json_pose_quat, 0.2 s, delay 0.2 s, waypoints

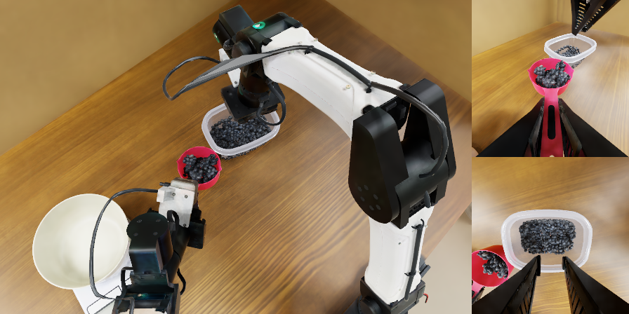R 419 -326 116, 16 -3 -99, -28 -96 -1, 28. L 374 -132 81, 51 -72 -47, -82 -58 0, 19. Camera 145 -44 745, 32 -29 -90, -68 -74 0
{"right": {"position": [0.419, -0.326, 0.116], "rotation": [0.005, 0.986, -0.144, 0.079], "gripper": 0.028}, "left": {"position": [0.374, -0.132, 0.081], "rotation": [0.237, 0.760, -0.394, 0.459], "gripper": 0.019}}

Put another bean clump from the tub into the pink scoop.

{"right": {"position": [0.426, -0.331, 0.100], "rotation": [0.002, 0.992, -0.110, 0.053]}, "left": {"position": [0.375, -0.132, 0.081], "rotation": [0.236, 0.760, -0.394, 0.460], "gripper": 0.000}}
